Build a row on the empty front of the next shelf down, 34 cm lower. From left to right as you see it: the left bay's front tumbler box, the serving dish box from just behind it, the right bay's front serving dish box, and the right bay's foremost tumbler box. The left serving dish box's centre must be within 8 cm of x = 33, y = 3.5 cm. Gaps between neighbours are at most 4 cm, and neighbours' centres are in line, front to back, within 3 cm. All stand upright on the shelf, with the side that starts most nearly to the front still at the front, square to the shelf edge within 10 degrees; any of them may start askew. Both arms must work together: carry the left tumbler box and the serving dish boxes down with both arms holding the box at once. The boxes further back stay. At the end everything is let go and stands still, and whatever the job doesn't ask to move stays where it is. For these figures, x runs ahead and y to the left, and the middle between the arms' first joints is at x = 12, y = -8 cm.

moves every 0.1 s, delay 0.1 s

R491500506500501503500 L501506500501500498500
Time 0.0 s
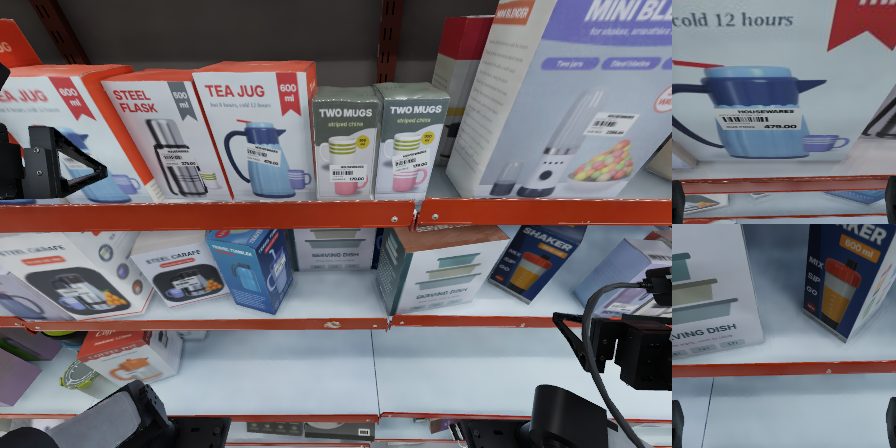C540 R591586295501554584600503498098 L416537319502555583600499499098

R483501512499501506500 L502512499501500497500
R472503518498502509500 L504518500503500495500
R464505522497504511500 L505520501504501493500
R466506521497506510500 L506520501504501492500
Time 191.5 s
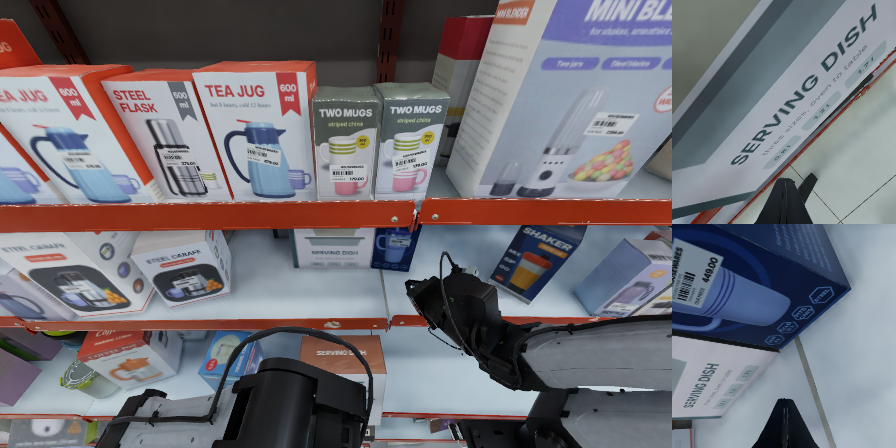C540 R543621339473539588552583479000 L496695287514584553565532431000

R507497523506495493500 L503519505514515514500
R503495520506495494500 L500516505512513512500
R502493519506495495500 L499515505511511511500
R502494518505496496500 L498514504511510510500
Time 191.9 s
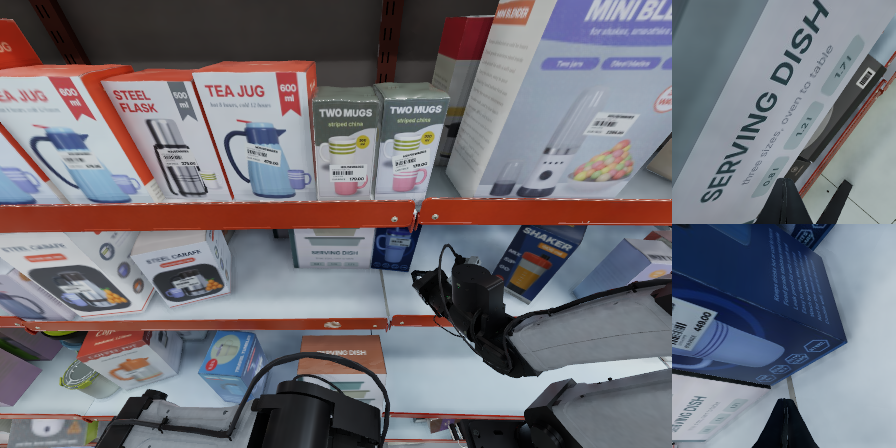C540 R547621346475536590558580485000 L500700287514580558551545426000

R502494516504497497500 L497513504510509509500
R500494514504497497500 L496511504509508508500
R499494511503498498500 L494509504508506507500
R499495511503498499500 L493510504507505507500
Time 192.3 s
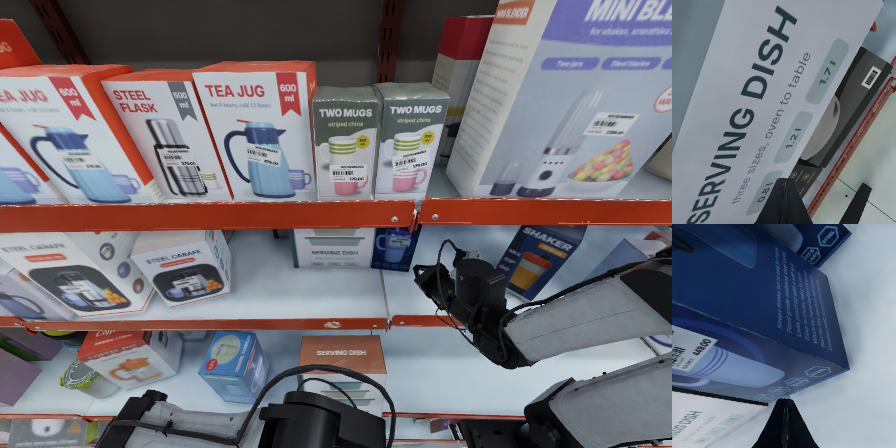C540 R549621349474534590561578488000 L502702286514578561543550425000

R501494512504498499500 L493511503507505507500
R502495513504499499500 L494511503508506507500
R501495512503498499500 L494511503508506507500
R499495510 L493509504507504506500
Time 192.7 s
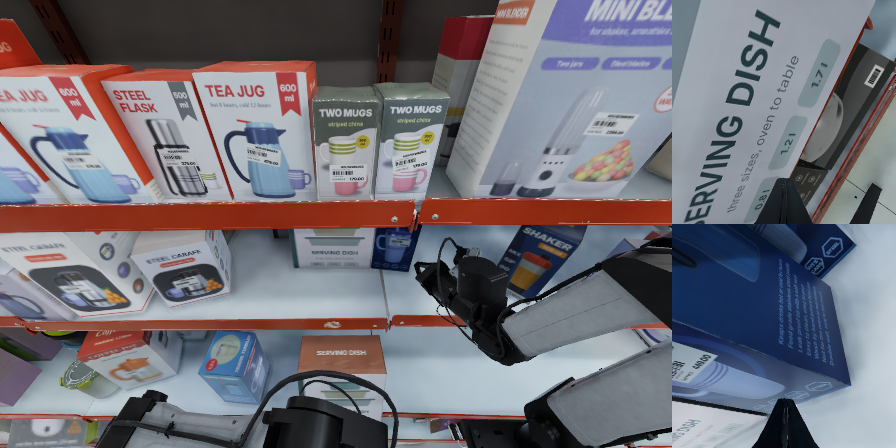C540 R550621351474532591562578491000 L503703286515577562539553425000

R498495508 L492508504506503505500
R497495506 L491507504505502505500
R498496506 L491507504505502505500
R498495506 L491507504505502504500
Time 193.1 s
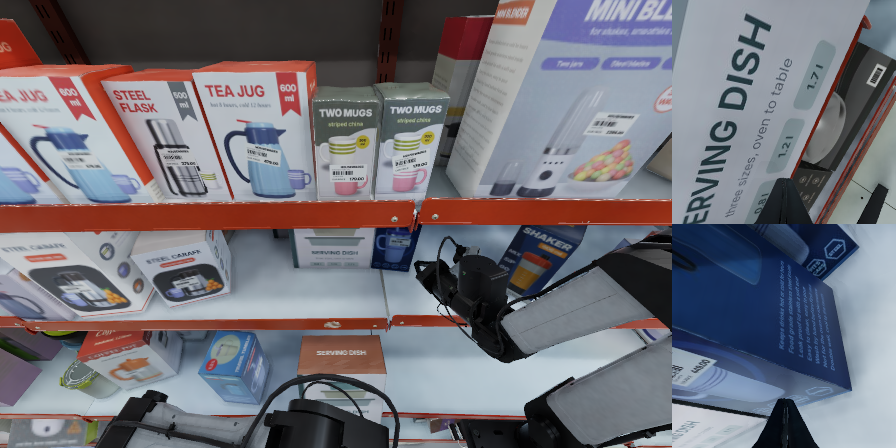C540 R550621352473532591562578492000 L503704286514576563537555425000

R499495506 L491507504505502504500
R499495506 L490507504505502504500
R499495506 L490507504505502504500
R499495506 L490507504505501504500
R499495506 L490507504505501504500
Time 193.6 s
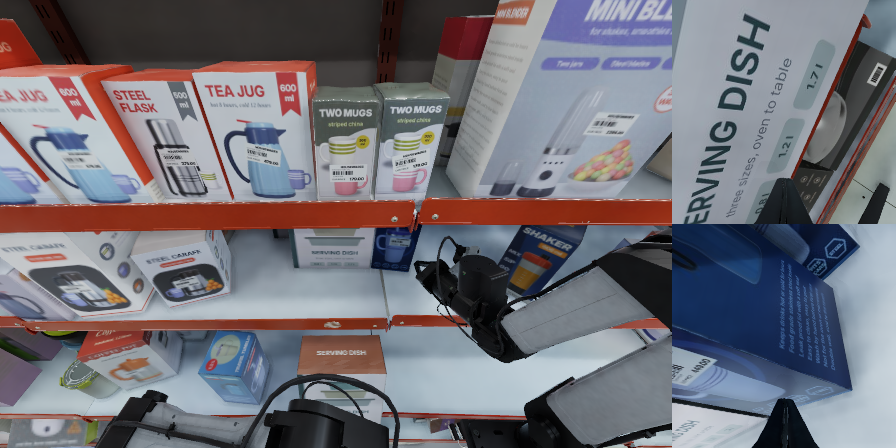C540 R550621352472532591562578492000 L503704286514576563537555425000

R499496505 L490507504505501504500
R499498503 L491507504505502504500
L491507504505502504500
L490507504505501504500
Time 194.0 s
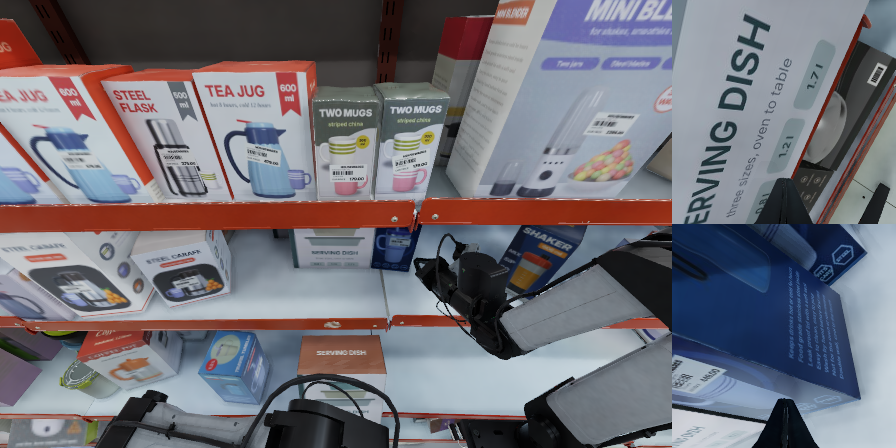C540 R550619353472530591562578493000 L503704286514576563537555425000

L490507504505501504500
L492509515505500504500
L493510526506499503500
L492508532508498504500
L489505534511498506500
L488503529513499507500
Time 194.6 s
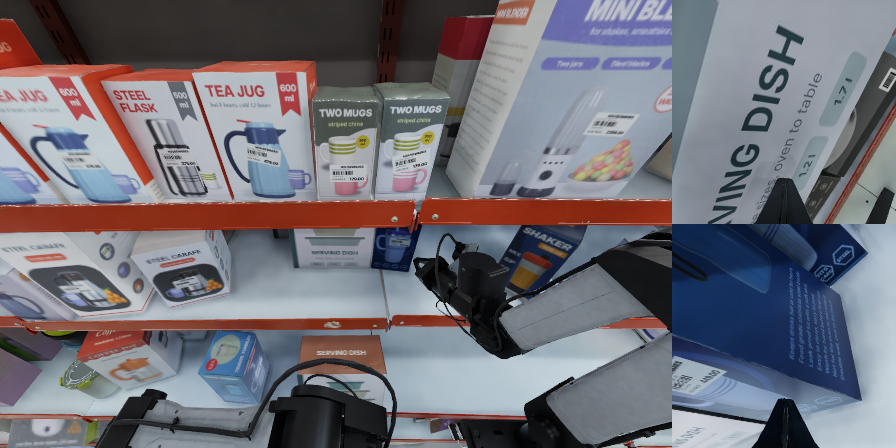C540 R550619354472530591562578493000 L503704292513575565538557427000

L489502528514499506500
L489504528513498506500
L489506528511498505500
L489513522508499505500
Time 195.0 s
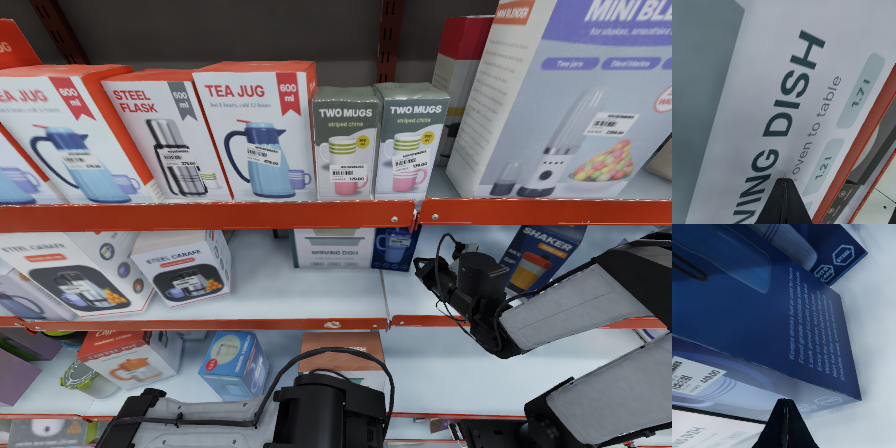C540 R550619354472530591562578493000 L503704297511572569537561430000

L489519517506500506500
L487522513505500506500
L486522510505500506500
L488513514506499505500
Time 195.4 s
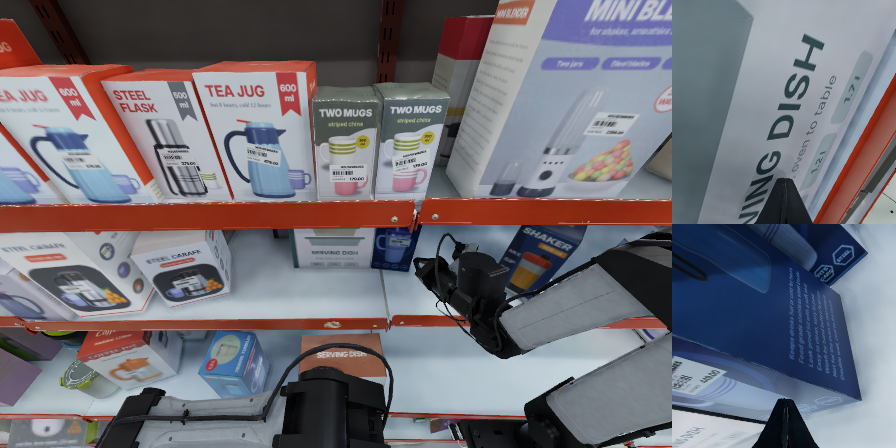C540 R550619354472530591562578493000 L503708300510571570536563431000

L491505518508498504500
L492502522508498504500
L491502524508497504500
L490503522507498505500
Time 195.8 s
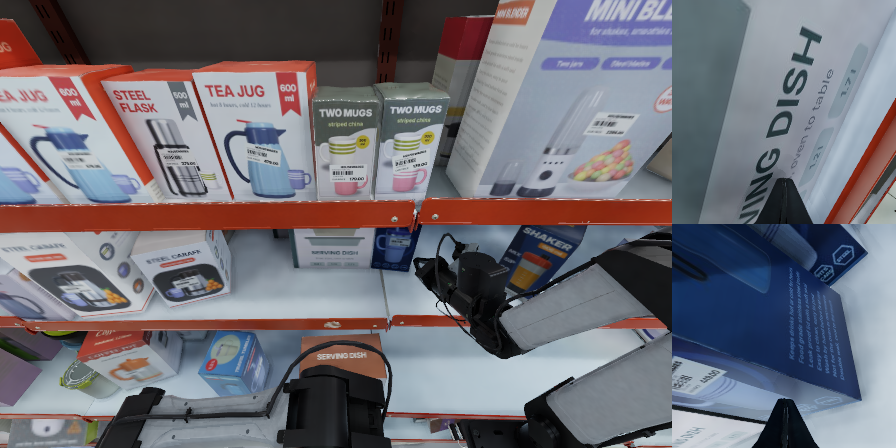C540 R550619354472530591562578493000 L503710302509571570536563431000

L489503519507498505500
L489503509504499504500
L489503501502499503500
L490501493500500503500
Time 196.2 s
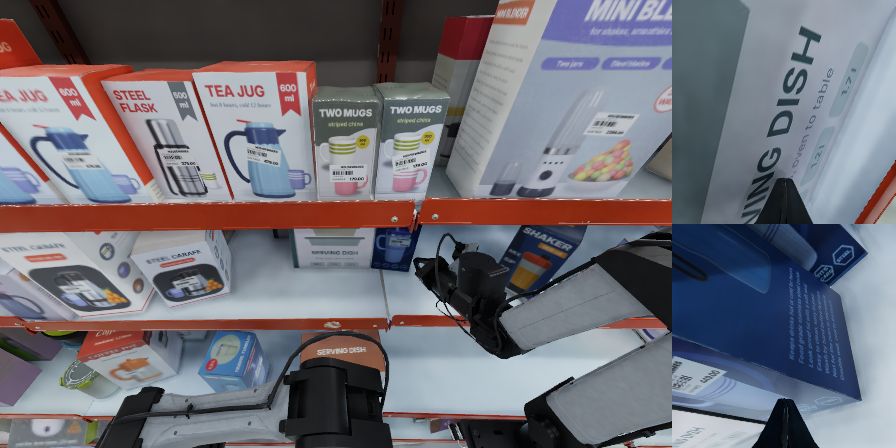C540 R550619354472530591562578493000 L504709305507571570536564432000

L491500488499501503500
L494498486498501501500
L500496484
L503495487499501499500
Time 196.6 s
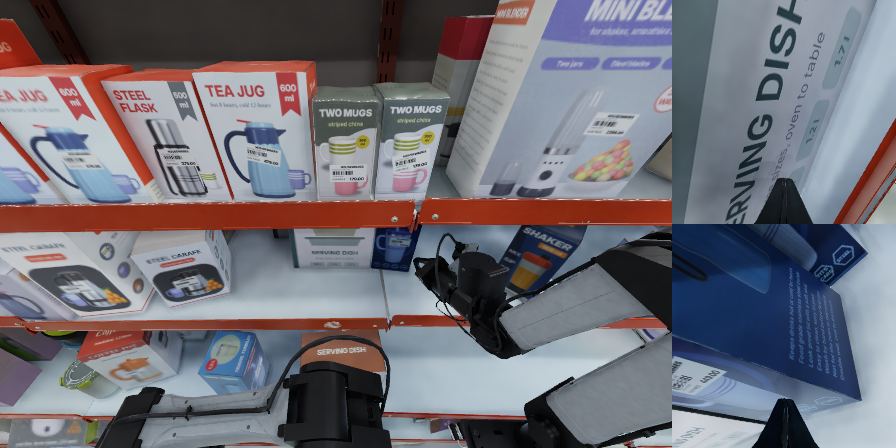C540 R550619354472530591562578493000 L501710302505572569533564430000

L504495489499501499500
L502496490499501499500
L500496490499501499500
L500496490499501500500
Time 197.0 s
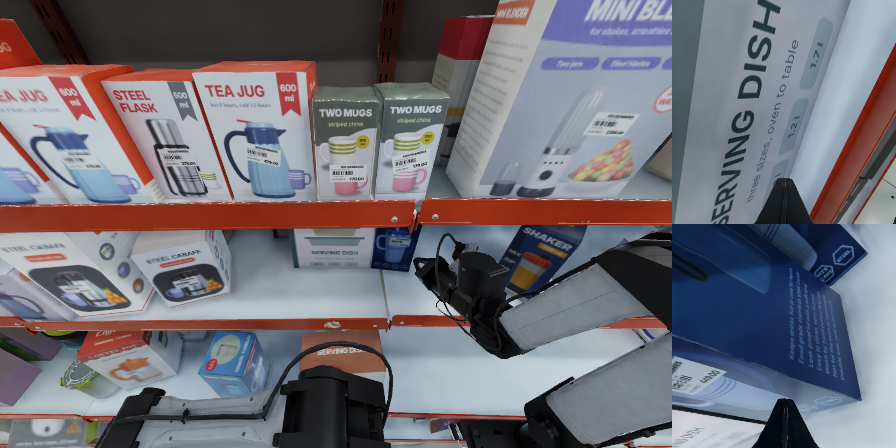C540 R550619354472530591562578493000 L502709299507574567533562428000

L500497492
L500498495
L500498498
L500498499
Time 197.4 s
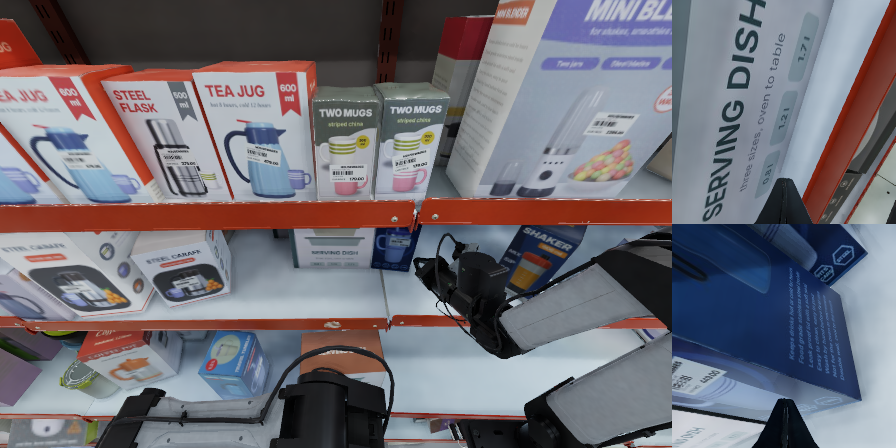C540 R550619354472530591562578493000 L502709297508575566532561427000

L500498499
L500498499
L500497499
L500497499
L500498499
L500498499
L500498499
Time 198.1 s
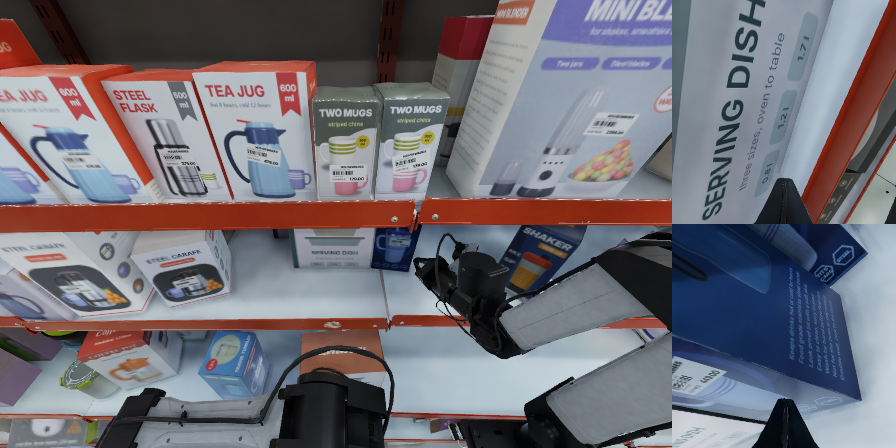C540 R550619354472530591562578493000 L502708297508575566532560427000

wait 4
L500498501
L500498502
L499499502
L499499502
R501500501 L501489502502499497500
R501500502499499500500 L504478502502498495500
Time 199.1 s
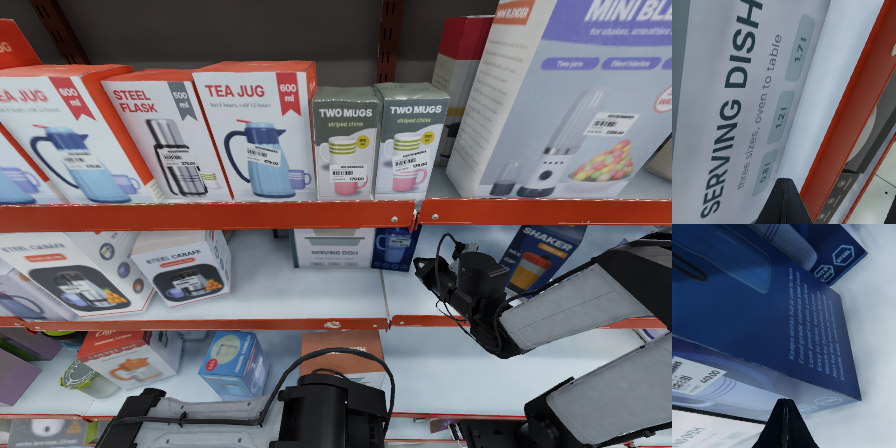C540 R550619354472530591562578493000 L502708296508575566532560427000

R502500503498498500500 L509466502503498491500
R502500503498497500500 L512459502504497488500
R501498502499496500500 L510464502504498488500
R500496501499496501500 L509464503504497488500
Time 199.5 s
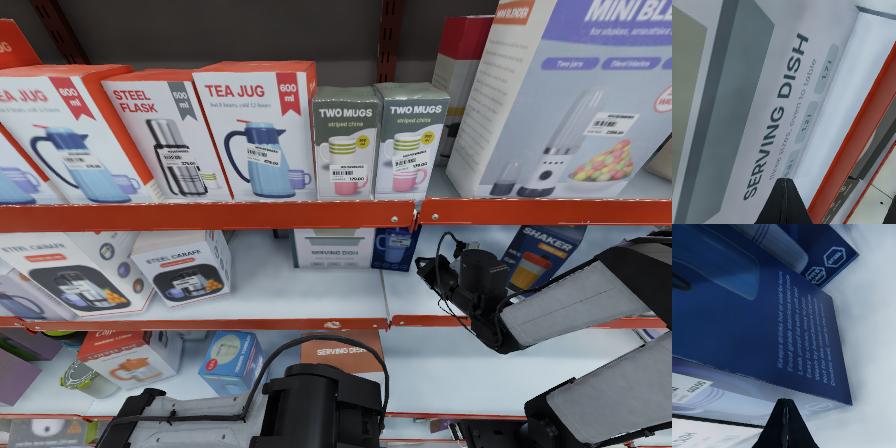C540 R552620355472533590562578491000 L504697296513573567539559429000

R500496501499495501500 L507463504503497489500
R499493502500496501500 L507466504503497489500
R499492502500495501500 L510463505503497488500
R499493502499495501500 L507462506503497488500
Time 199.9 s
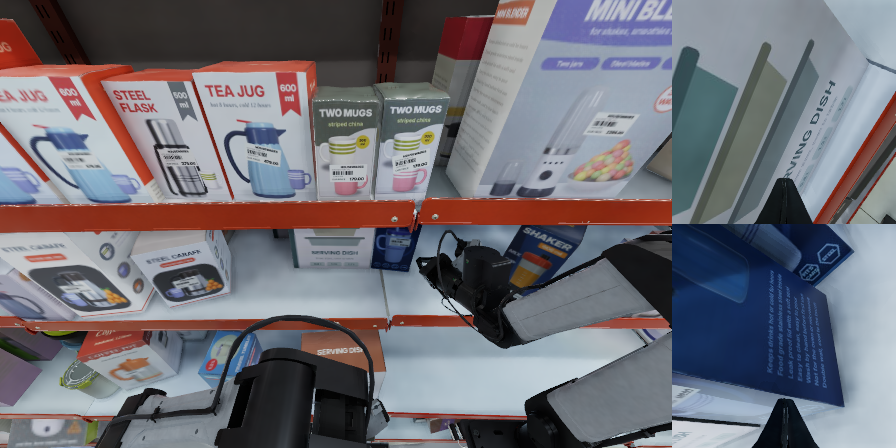C540 R553621355469536588563577490000 L507685297520570569547555431000

R499493502500496501500 L505469505503498490500
R499492502500496502500 L507467507503498489500
R499493502500496502500 L505465509503497489500
R499493502500496501500 L503472509503498492500
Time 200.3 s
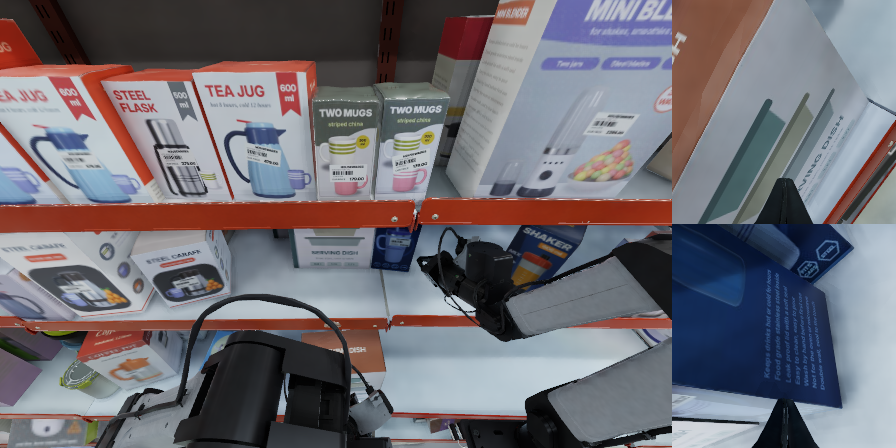C540 R554621356467538586562578490000 L509674297527566570555549432000

R499493502500496501500 L506470511502498490500
R500494502499495501500 L504468514502497490500
R499493502500496501500 L501474514502497493500
R498492502501496501500 L504471515502498492500
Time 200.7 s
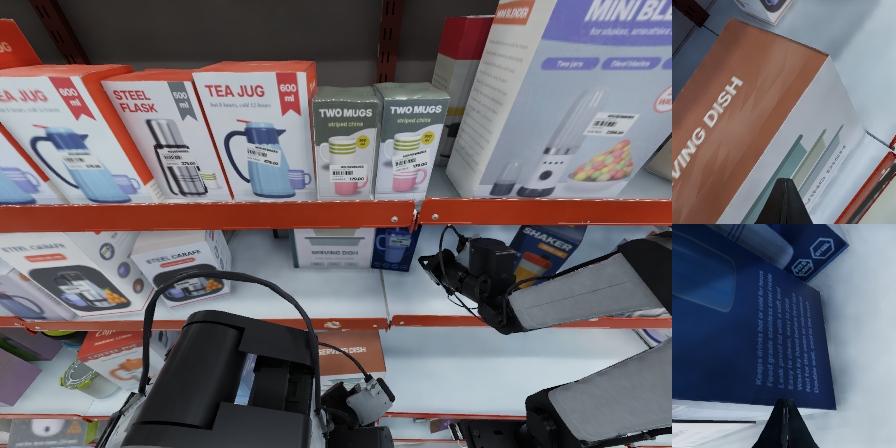C540 R555622357464541584562578489000 L512663299534562571562542434000

R498493502500495501500 L503470518503498491500
R499494502499496501500 L502470519503498492500
R499493503500495501500 L504468521502498491500
R498492503500495502500 L503468522502498491500
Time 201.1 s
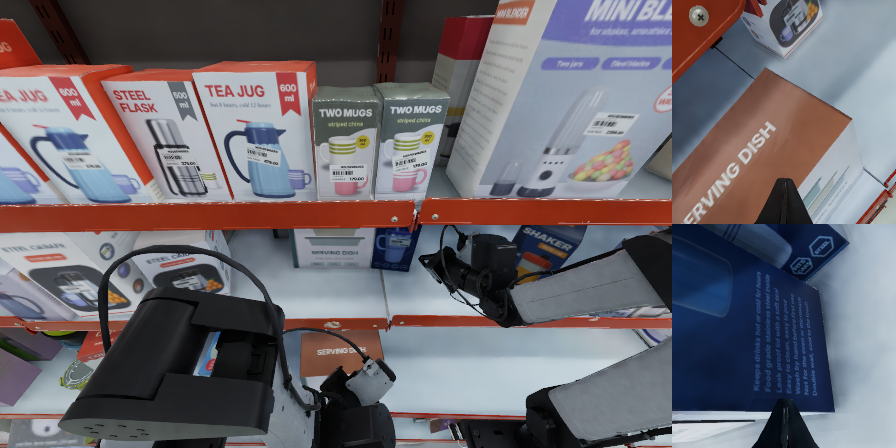C540 R555622358461543582562578488000 L514652304539556573569534436000

R499493503499495502500 L503468523502498491500
R498495503499495502500 L503470523502499491500
R498495503499494501500 L503472523501499491500
R497496502498494501500 L503476523501500492500
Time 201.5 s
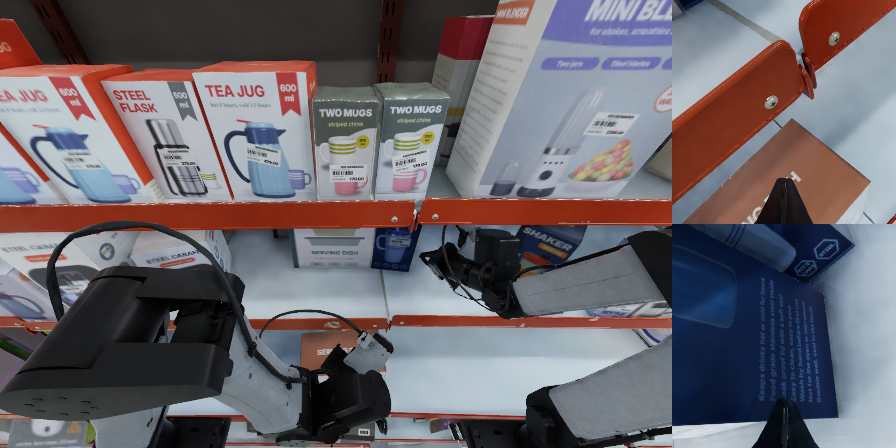C540 R556621359458543580561579489000 L515639311543548576576525441000

R497498502498495501500 L504479522500501492500
R497497502498495501500 L504483523500501493500
R497499502498495501500 L503484524500501494500
R498499502498495501500 L503487525500501494500
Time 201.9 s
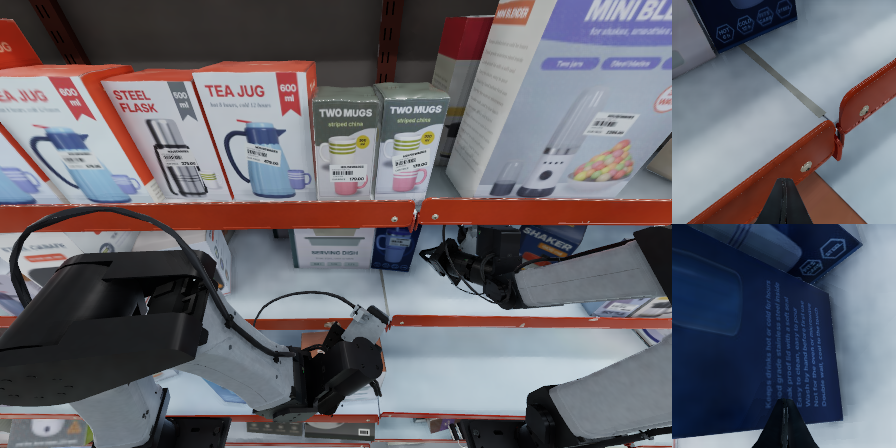C540 R556620360455545577561579490000 L516631319546542578581516443000

R498500502498495502500 L505488526500502493500
R498500502497495502500 L505489531500502492500
R497500502497495502500 L506489534500502491500
R497499502497494502500 L507489538500502490500
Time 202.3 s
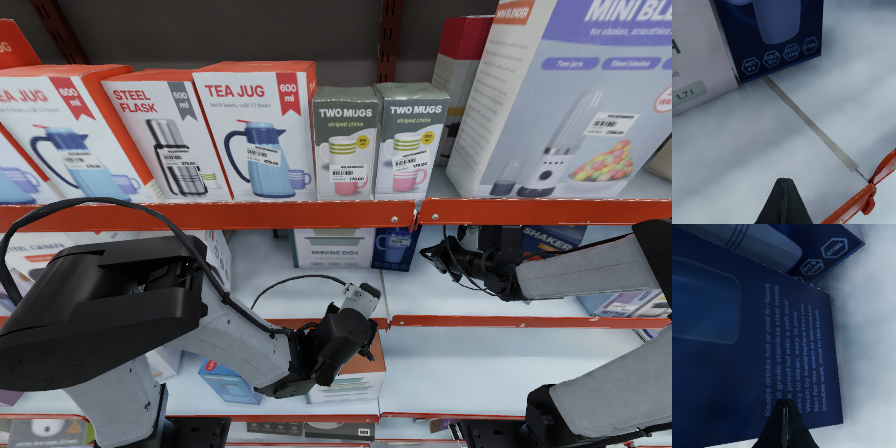C540 R556620362451547574560579489000 L516626329548537579584507446000

R497498503497494502500 L509490540500503490500
R497498502498494501500 L511493536500504491500
R496498502499495501500 L511499532499505493500
R496499501498495501500 L511503527499506494500
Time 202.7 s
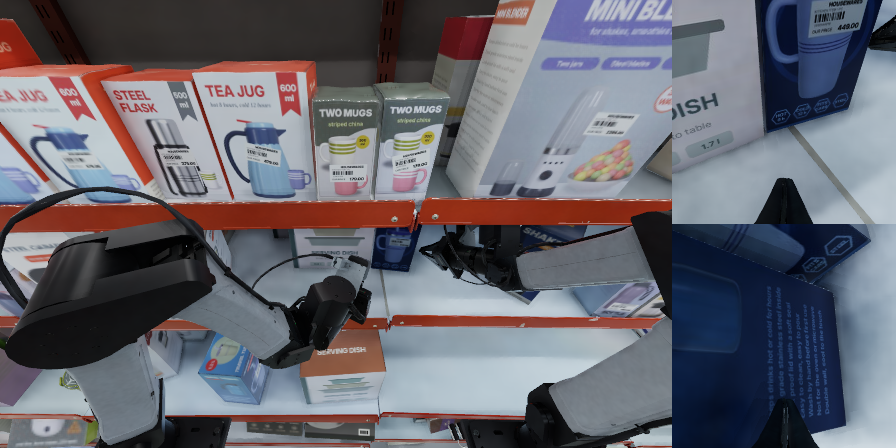C540 R556619363448548571559580489000 L515620341550530581586496449000

R497500501498496502500 L511502525500505495500
R497499501499496502500 L511503521500505496500
R497500500499497501500 L510503518500505496500
R497500499499497501500 L509504513500504497500
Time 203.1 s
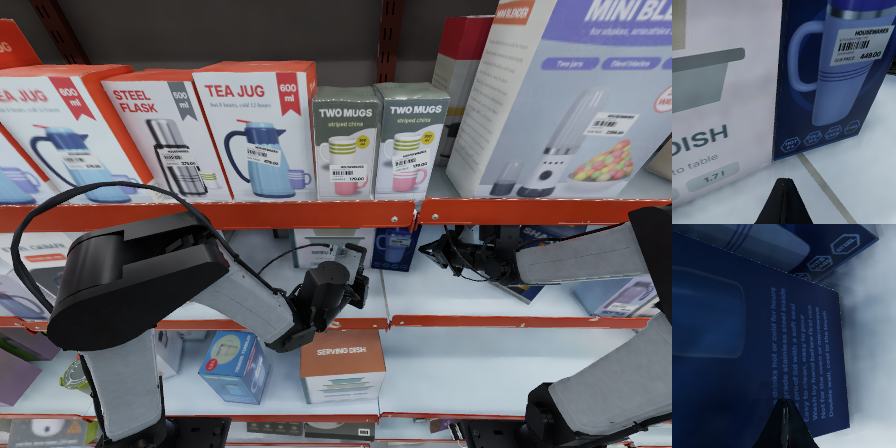C540 R556619364445548568559580490000 L516618349553527580584490448000

R497500499 L508505512500504498500
R498501500 L508505511500503498500
R498501500498498501500 L507504514500503498500
R498501500498498501500 L507505514500503498500
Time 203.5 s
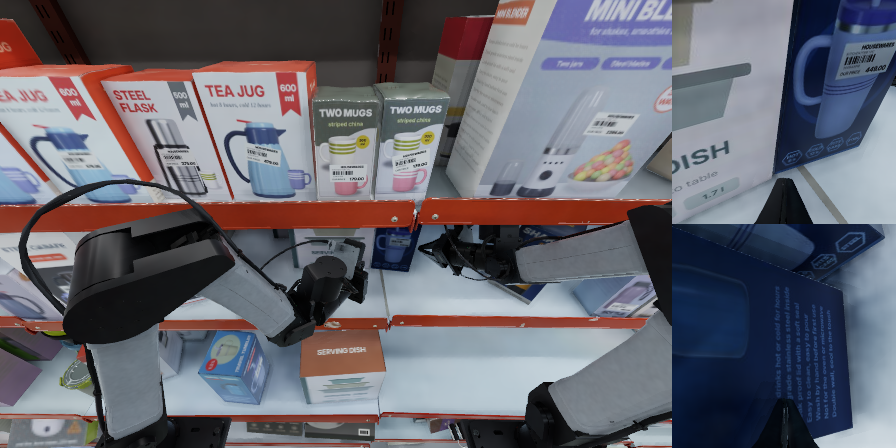C540 R555619364444548567558581491000 L517618351555525580583488446000

R498500500 L506504514500503497500
R498500500 L507505512500503498500
R498501499 L507506509
R498501499 L507506507
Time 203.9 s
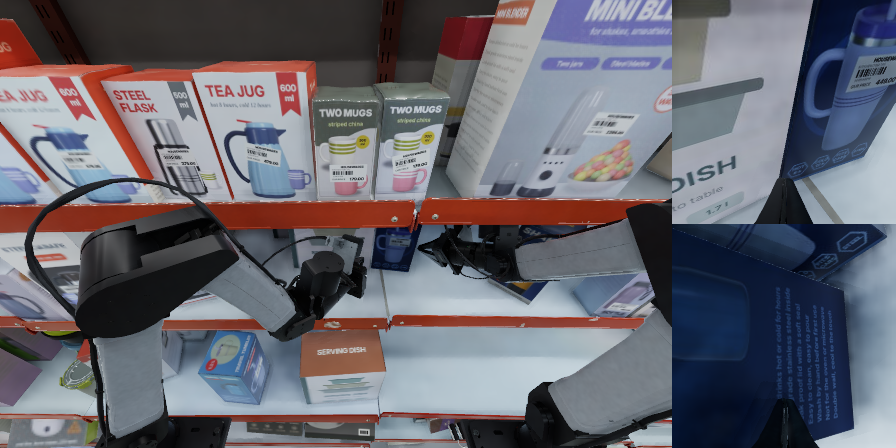C540 R555619364444549567558581491000 L517617354556524579583486446000

R498501499 L506506506
R498501499 L506506506
R498501499 L506506506
L506506506
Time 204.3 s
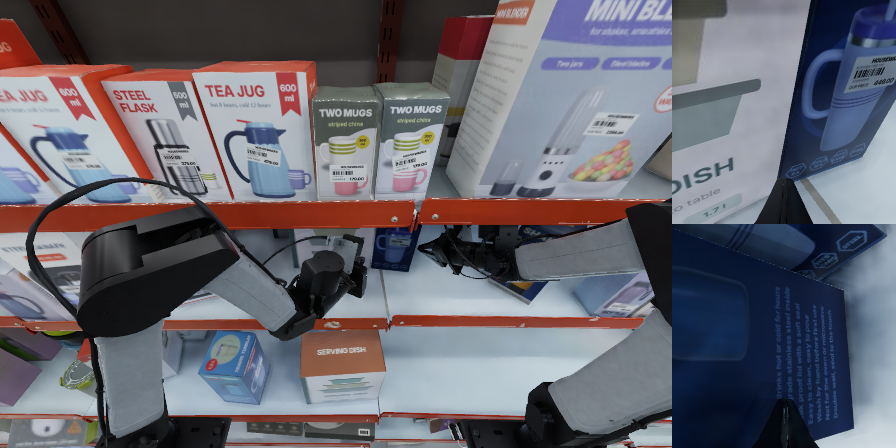C540 R555619364443549566558581490000 L517617354556524579583486445000

L506506506
L506506506
L504506504
L502503503
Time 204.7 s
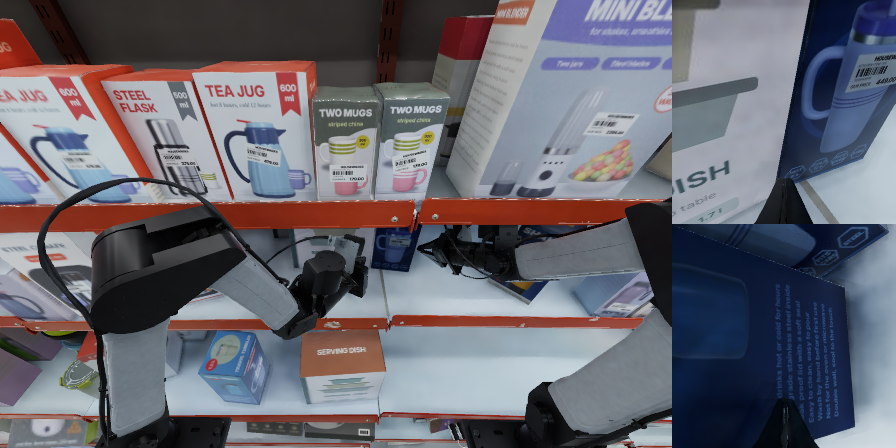C540 R555619364443549566558581490000 L518619355557524579582485445000

L501500502
hold
hold
hold
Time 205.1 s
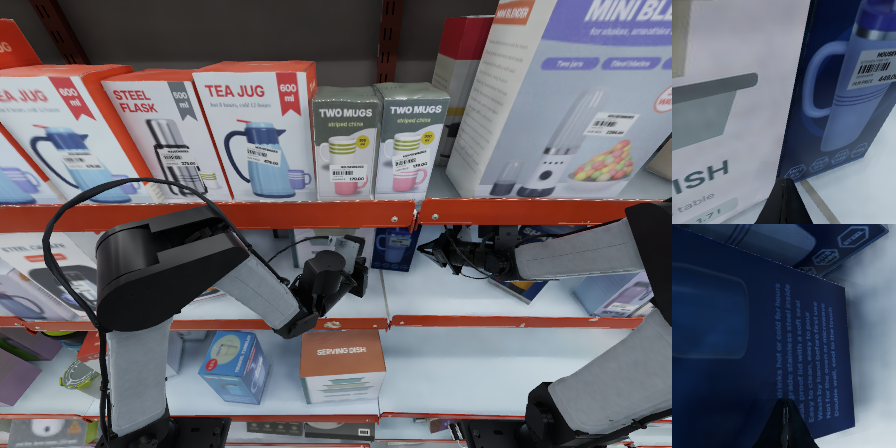C540 R555619364443549566558581490000 L518619355558524578582485444000

R501506500499500498500 L506506510499501501500
R501513501498501497500 L511514520498502502500
R501512501498501497500 L510516524498501503500
R503509501499502497500 L507516522498500504500
R502500501501502497500 L502507521499499503500
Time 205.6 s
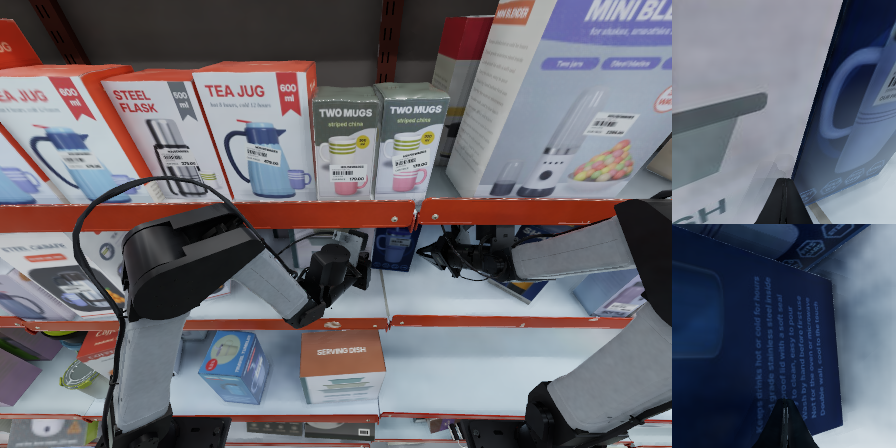C540 R555622364443551564559580488000 L521622362558525578582484444000

R501497501502501497500 L497501524500497502500
R501497499501501497500 L493499523501495502500
R500496498501501497500 L492499521501495502500
R499495500502501498500 L494501516500495503500
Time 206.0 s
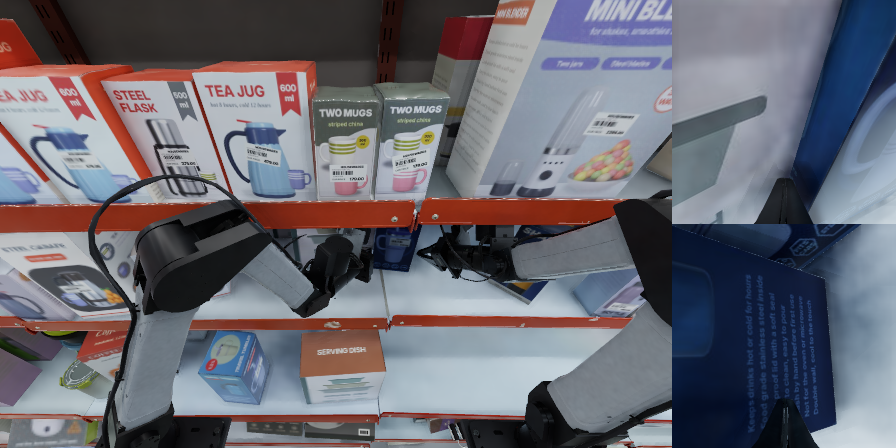C540 R555623363444553564560579487000 L523621367558525577581483444000

R498494502502502498500 L497503512500495504500
R489494503502500499500 L505502505500498503500
R481493503502498499500 L513502499500500502500
R479490497502494502500 L521497487501506500500
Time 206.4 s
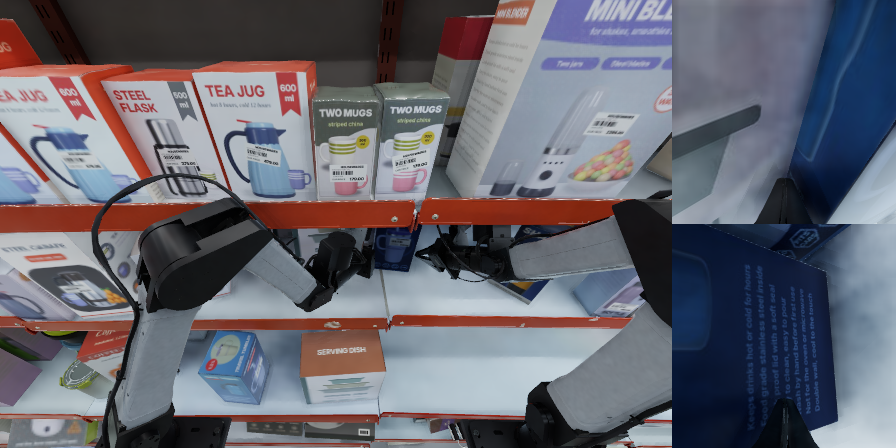C540 R553624363443554563561578488000 L524621369558526577582484445000

R480488491502492504500 L526493477501511498500
R479486488502490506500 L527492474501512498500
R482488480500489506500 L531491465500514497500
R485489473498488506500 L536489455500517496500
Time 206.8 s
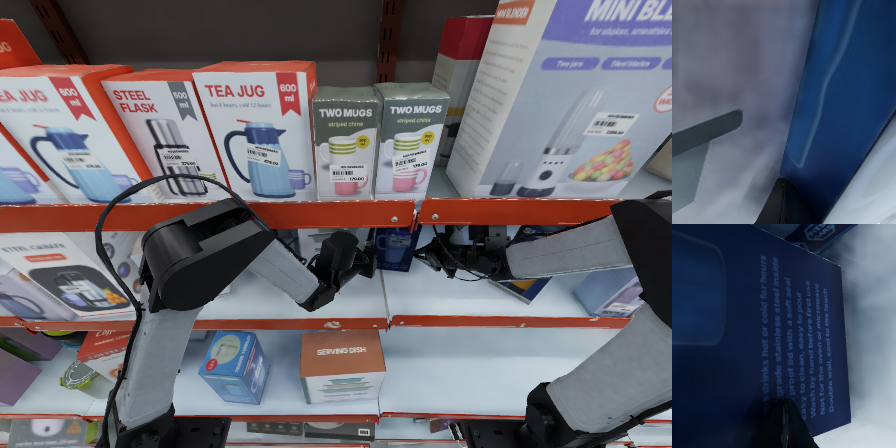C540 R552623363443554562562578489000 L525621369558526577582484444000

R489489466498488506500 L538489447500517496500
R491489462499488506500 L538488442499518496500
R493489457500488506500 L538488436499518496500
R495489455500488507500 L538487432498519495500
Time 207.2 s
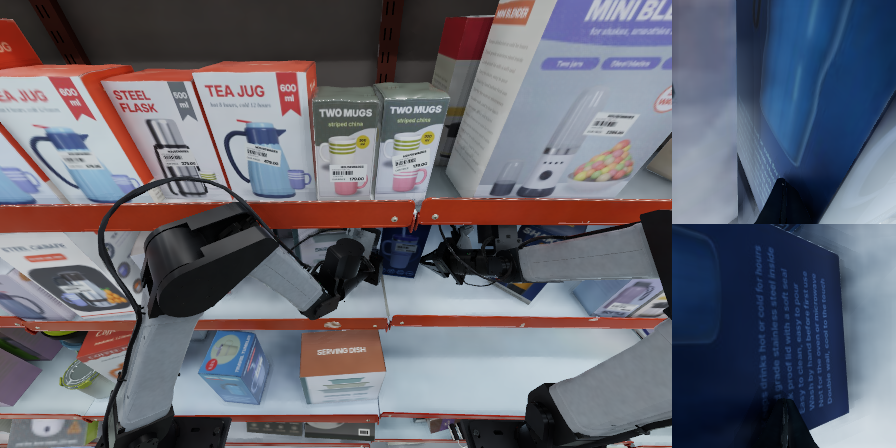C540 R555623356442558558562577485000 L529621363560526576580484442000

R496489455501489507500 L538487430498519495500
R496489455502489508500 L537486430498518495500
R496488456502489508500 L536486431498518495500
R495488457503490508500 L535486432498518495500
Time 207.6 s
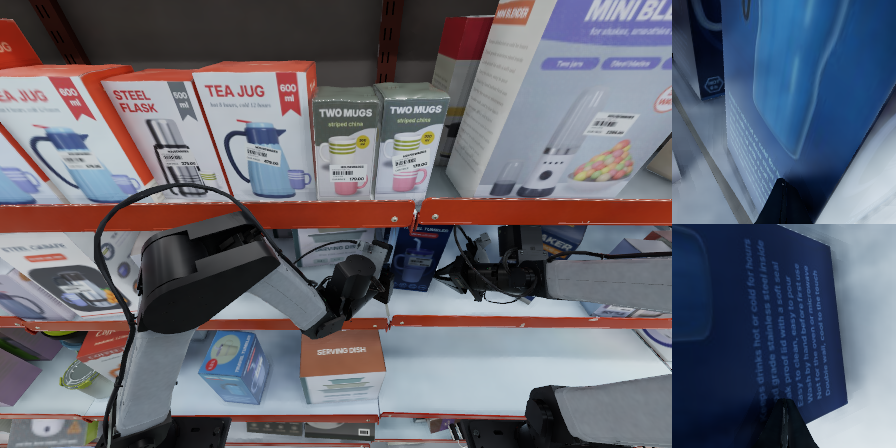C540 R560624344442561555562576481000 L534622350564526572577484438000

R494488461504490508500 L534486436498518495500
R492488464505490509500 L532487438498517495500
R491487470505491509500 L530486443498517495500
R489486475506491509500 L528486446499517495500
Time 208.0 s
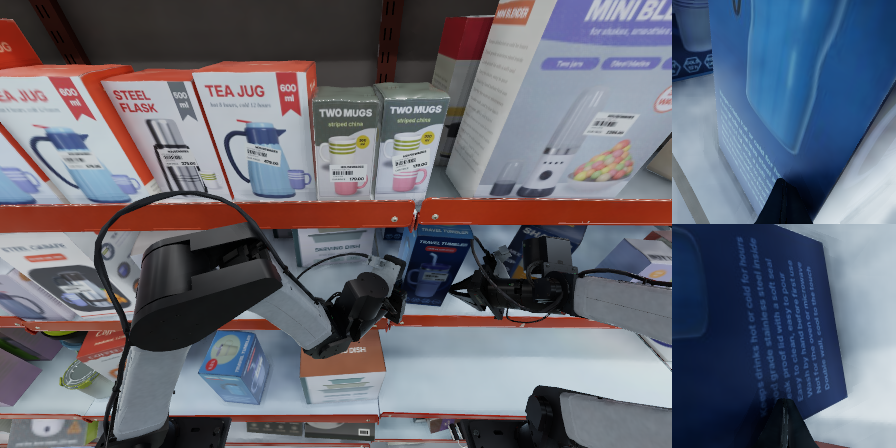C540 R565624333443562554562575478000 L539622339567526569574483435000

R491488486506492506500 L516487462499512496500
R492490495506494505500 L507488475500508498500
R493491500505495504500 L501489484500505498500
R495492502504497503500 L497489489500503499500
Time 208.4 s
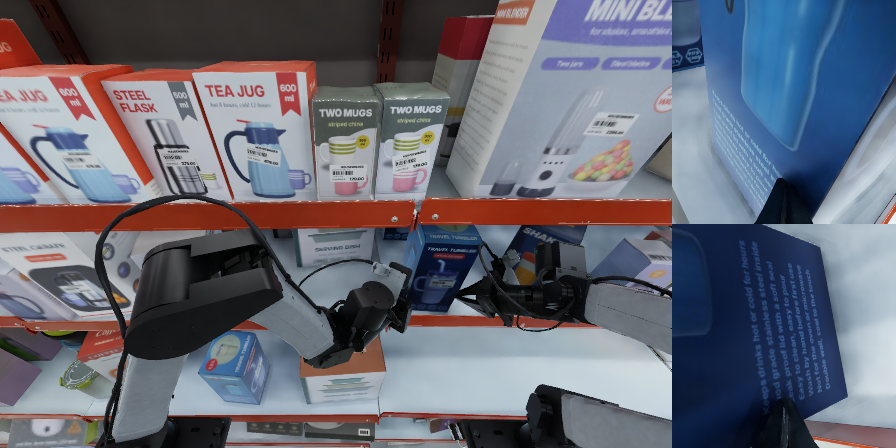C540 R567623330444562554564575480000 L541622335569526568572483433000

R495492502504497503500 L498490489500503499500
R499492503504498502500 L495490490
R502493503503499501500 L492491492500501499500
R503492503503500501500 L490491493
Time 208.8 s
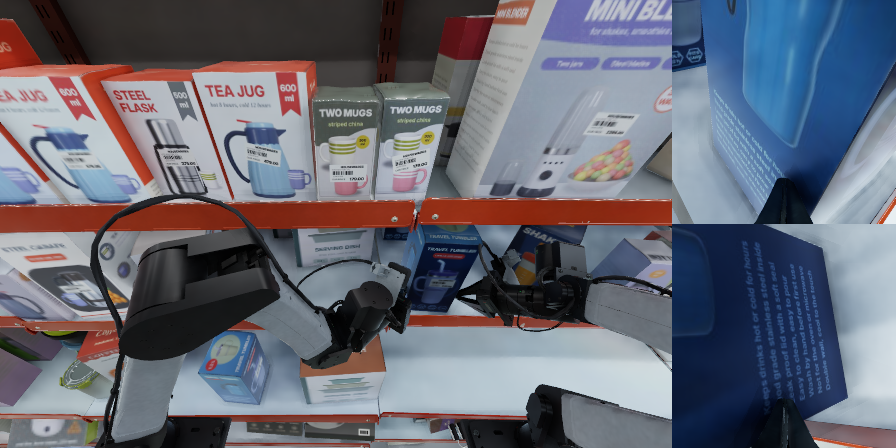C540 R567623331444562555564575481000 L540622334569526567572483433000

R504494502 L489492496501499500500
R505496502502501500500 L488492497
R506497502 L487492498501498500500
R506497501502501499500 L487492498
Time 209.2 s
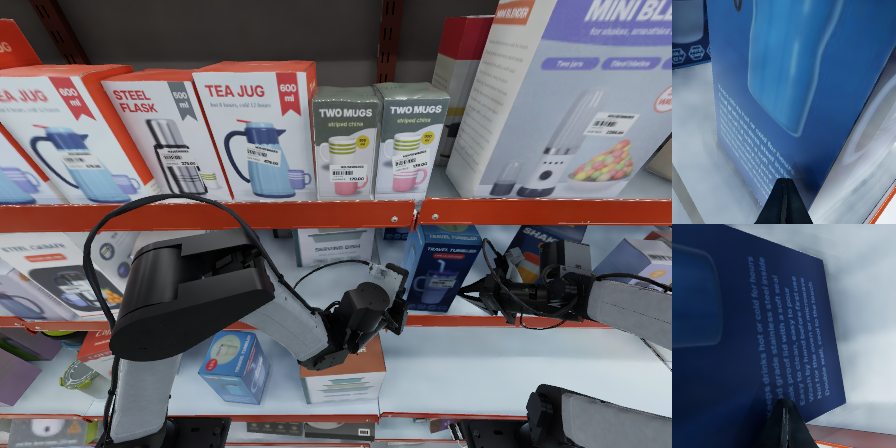C540 R569622331444561556564575482000 L539622334569527567572483433000

R504498501 L490492498
R502498501 L491492498
R501498500 L492492499
R501498500 L492493499
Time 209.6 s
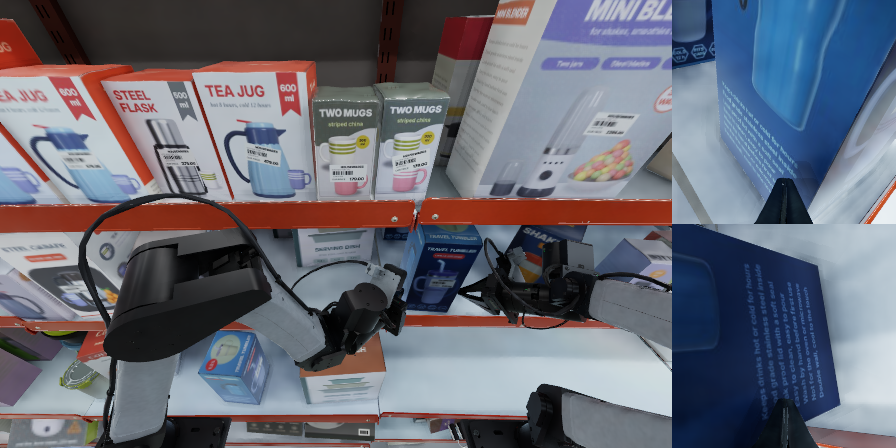C540 R570622331445561556564575482000 L538622333569527567572483433000

R501498500 L492492499
R501498500 L492492499
R500498500 L492492498
R500498500 L492492498
R500498500 L492492499
R500498500 L493492499
R500498500 L493492499
R500498500 L493492499
R500498500 L493492499
R500496501501502502500 L492490500499497496500
R501495503501503503500 L492489502498496493500
